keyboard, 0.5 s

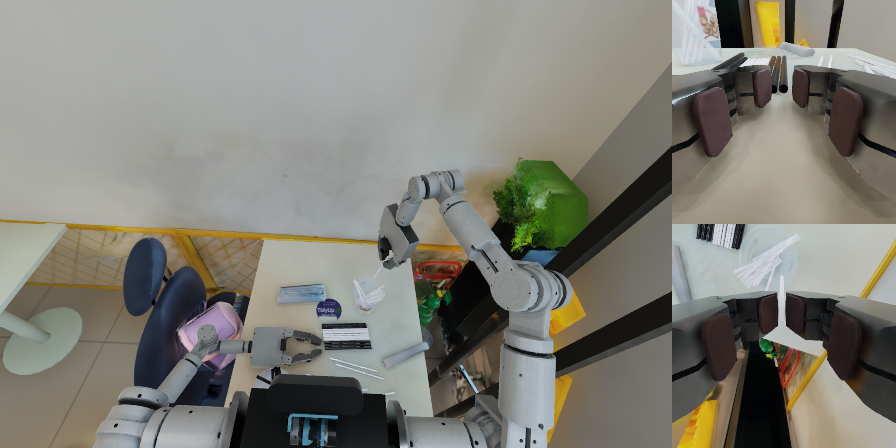R 223 977 634, -2 99 14, -35 -14 93, 19. L -24 1314 413, 99 12 5, 4 4 -100, 32. Camera 1335, 2 77 64, 100 -3 0

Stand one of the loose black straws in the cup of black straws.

R> a2 f16 x1 L> d1 f1 s2
